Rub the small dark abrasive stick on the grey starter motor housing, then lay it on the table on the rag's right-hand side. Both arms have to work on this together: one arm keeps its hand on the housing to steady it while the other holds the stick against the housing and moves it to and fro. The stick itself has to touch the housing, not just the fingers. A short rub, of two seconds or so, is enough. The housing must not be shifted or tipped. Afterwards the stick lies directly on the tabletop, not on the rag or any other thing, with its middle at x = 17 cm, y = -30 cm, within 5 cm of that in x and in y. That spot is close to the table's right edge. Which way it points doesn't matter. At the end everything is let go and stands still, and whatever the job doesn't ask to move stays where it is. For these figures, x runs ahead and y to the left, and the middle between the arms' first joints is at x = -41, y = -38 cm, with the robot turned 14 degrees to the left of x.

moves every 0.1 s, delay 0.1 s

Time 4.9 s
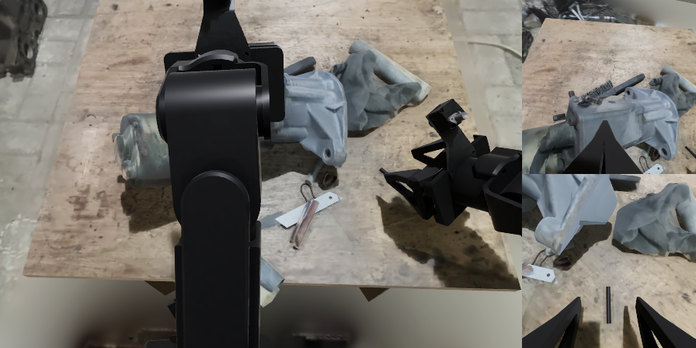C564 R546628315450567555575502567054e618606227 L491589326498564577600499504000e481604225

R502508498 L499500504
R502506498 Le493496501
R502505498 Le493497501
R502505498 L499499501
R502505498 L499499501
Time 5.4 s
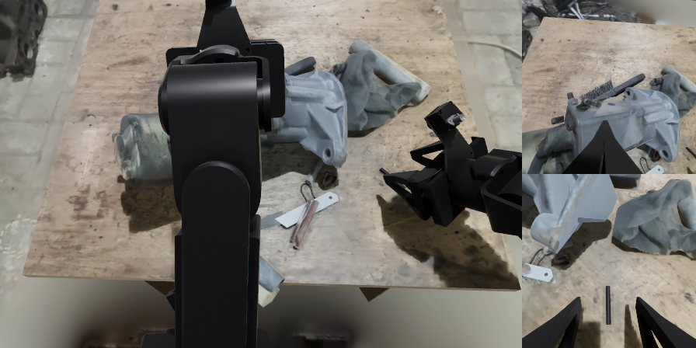C564 R546629315450567554575502567054e618606227 L491589327498565576600499504000e480604226

R502504499 L499499502
R502502500
Re505498502
hold
hold
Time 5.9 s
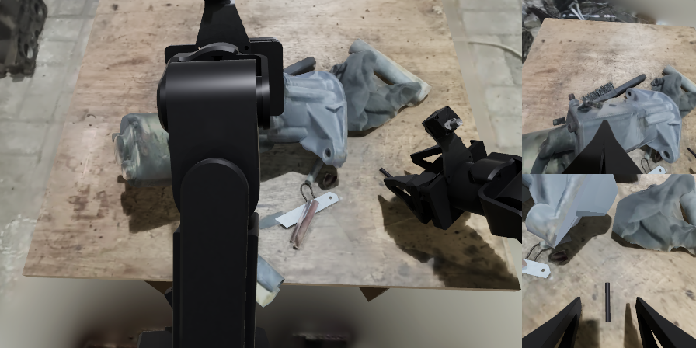C564 R547631314451569554574500567054e619606228 L491589327497565576600500504000e480603227

R499497502
R498496502
R499497502
R499498501
hold
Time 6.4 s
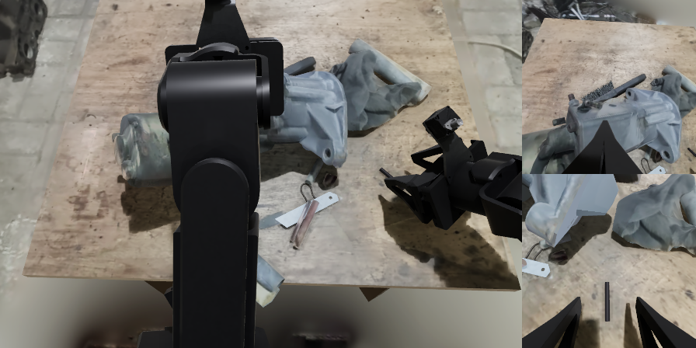C564 R547631315451568554574501567054e619606228 L491589327497565576600500503000e480603227

hold
hold
R499503499500499500476
R499505500500499500476
R500507499500499500489
R500508499
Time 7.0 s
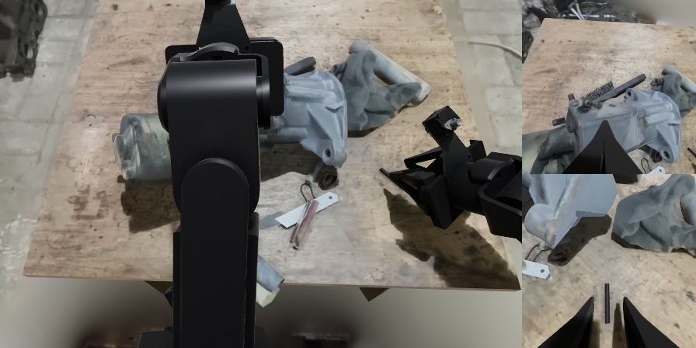C564 R546631315450568554574501567029e619606228 L491589327497565576600500503000e480603227

R501509499
R502510498
R502510498
R501510498e504498502 Le493497500
R502510498e505498503 Le492497499
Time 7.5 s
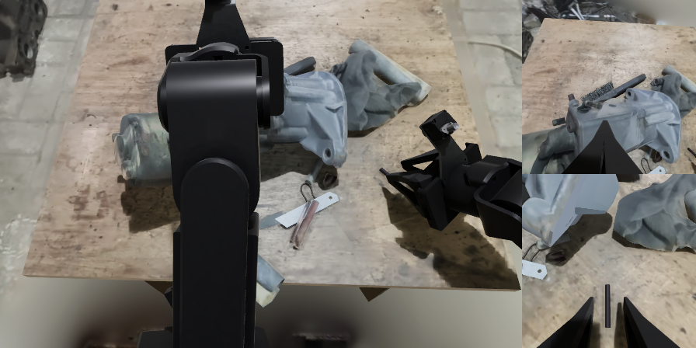C564 R546633315449567554574502567029e619606228 L492589327498565576600499503000e479603227

R503510499 L498500499
R504509501
R503508500
R504509499
R504509499
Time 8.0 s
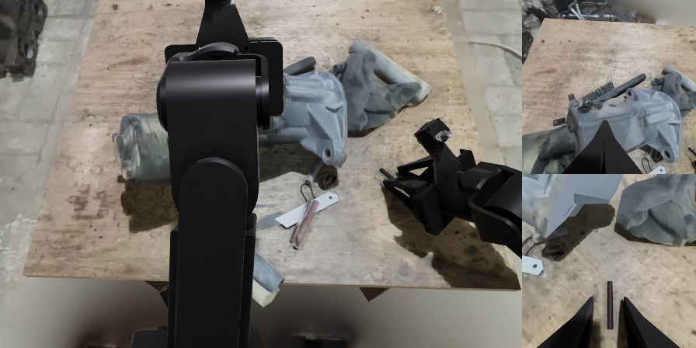C564 R545637315449567554574502568029e620605229 L491589327497565576600500503000e478602227

R504510498
R505511497
R505513496 Le492497500
R506515496 Le491496500
R506517495498500497500
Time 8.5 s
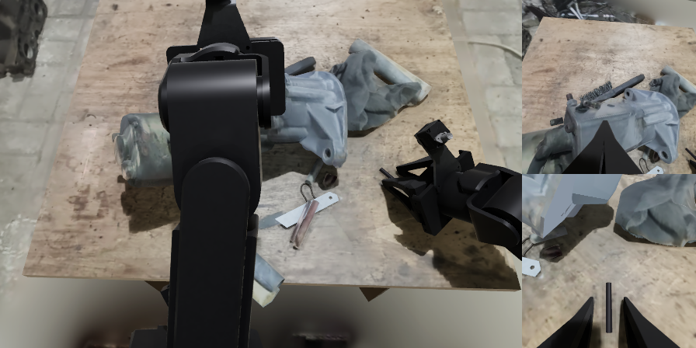C564 R545637315448565555574502568029e620605229 L492590327498565576600499503000e477602227

R500500500500500500500 L500500500
L500500500
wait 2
R501502499500500500471
R500502499500500500471
R500502499500500500486
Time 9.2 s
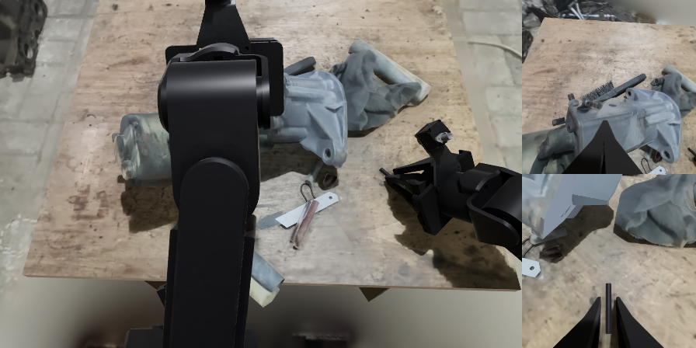C564 R545637315448565555574502568010e620605229 L491590327497565576600500503000e476602227

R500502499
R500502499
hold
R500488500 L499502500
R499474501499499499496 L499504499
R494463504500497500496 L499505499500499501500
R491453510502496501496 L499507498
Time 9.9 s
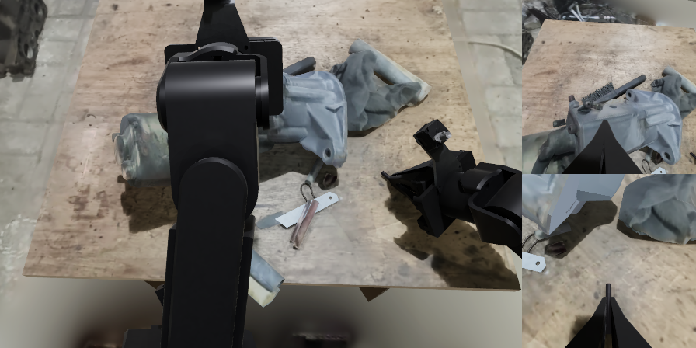C564 R545634313449569551572502570004e620604230 L491589328497564577600500504000e475602227

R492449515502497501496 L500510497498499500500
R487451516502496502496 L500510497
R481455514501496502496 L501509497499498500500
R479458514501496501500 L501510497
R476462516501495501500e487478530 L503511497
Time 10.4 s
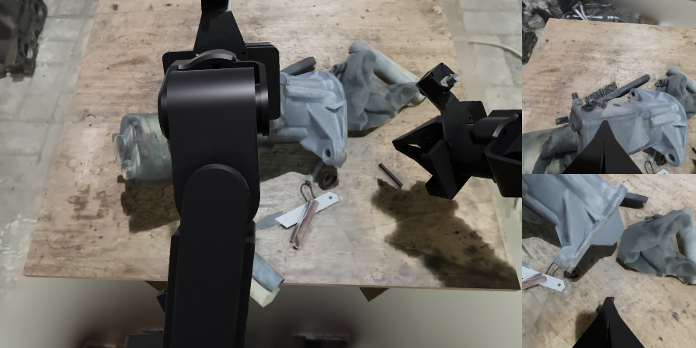C564 R541617319447570548568501574000e618600238 L490591327495564577600501506000e475602226

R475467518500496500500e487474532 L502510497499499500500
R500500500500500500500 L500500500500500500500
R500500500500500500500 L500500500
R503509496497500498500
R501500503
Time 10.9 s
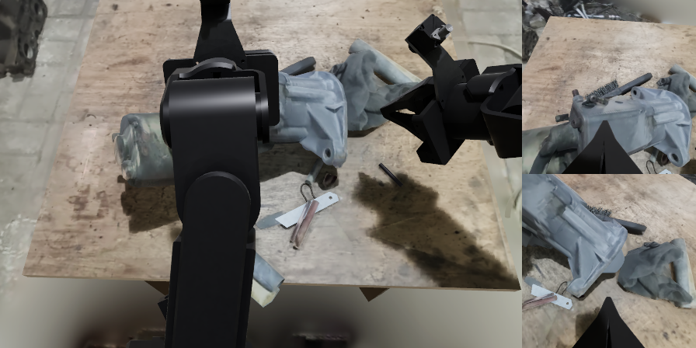C564 R537609323445570547566501575000e616594246 L489592326494564577600501506000e475603224

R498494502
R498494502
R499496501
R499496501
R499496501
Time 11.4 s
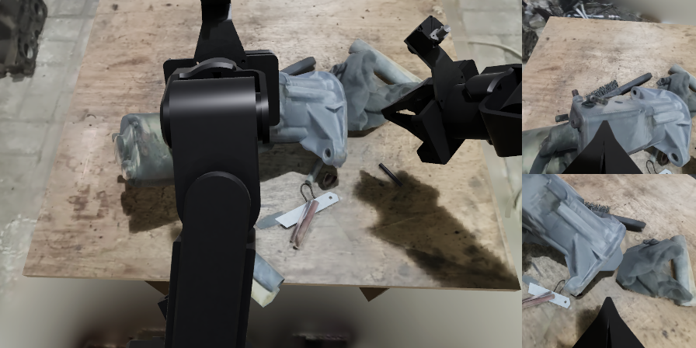C564 R537609324446570546566501575000e616594246 L490592326494564577600501506000e475603224

R499498500
hold
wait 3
R511504491501504501538
R522509483502509501538
R523514480502507501528
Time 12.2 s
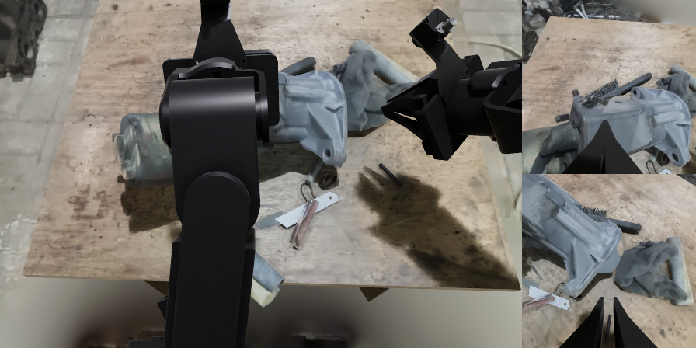C564 R538607324447569550569500573019e616594245 L489592326494564577600501506000e475603224

R518531483500507501525
R515531493501510500518
R511530492500508500509
R507528493499504500500
R505524496
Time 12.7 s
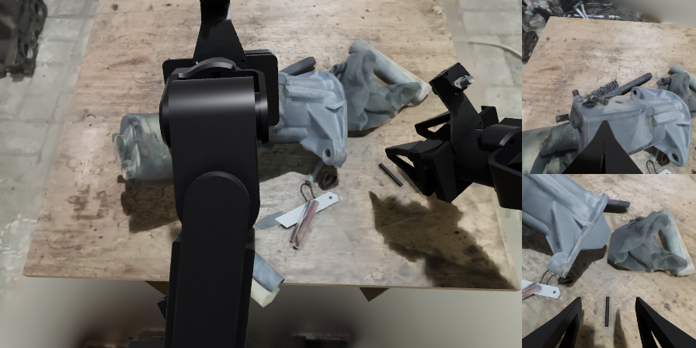C564 R544618318452566558577500564053e619602235 L489592326494564577600501506000e475603224

R505522499
R506523498
R505519496
R504518495e506501497
R504517495e506501498
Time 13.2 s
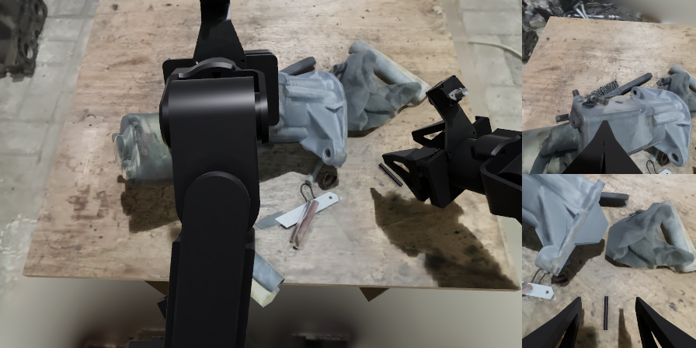C564 R544622319453566559578500562053e619603233 L489592326494564577600501506000e475603224

R506518496
R507516499
R505516498
R505515497
R505512497
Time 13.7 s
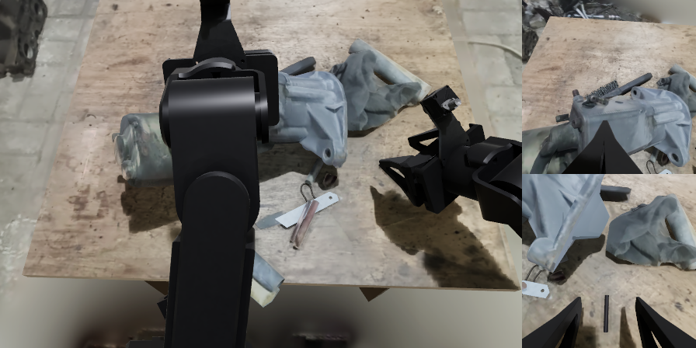C564 R544626319453566559578500563053e620603233 L489592326494564577600501506000e475603224

R504510496
R504509496
R504509496
R504509496
R504509497
R504506498
R502503499
